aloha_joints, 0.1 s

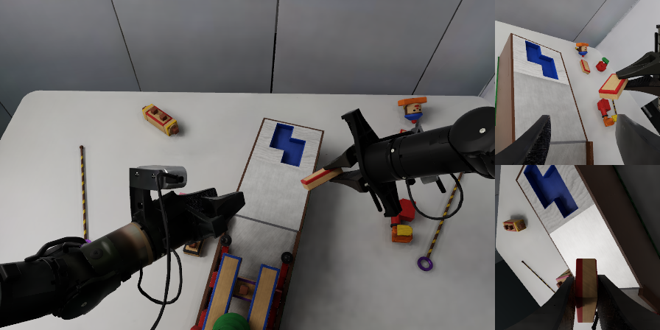R joints 13 81 -49 45 41 35, 300 -134 187, 35 55 -76, -65 -44 -62, 15. L joints -49 73 -19 -3 -32 -41, 237 46 201, 65 -69 -31, -40 -66 64, 50. Camera -35 5 665, 58 1 -81, 1 -100 0
[-0.860, 1.280, -0.334, -0.055, -0.565, -0.712, 0.54, 0.228, 1.407, -0.856, 0.779, 0.713, 0.610, 0.16]

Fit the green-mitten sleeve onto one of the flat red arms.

[-1.002, 1.321, -0.283, -0.007, -0.799, -0.625, 0.53, 0.343, 1.319, -0.883, 0.775, 0.828, 0.274, 0.00]
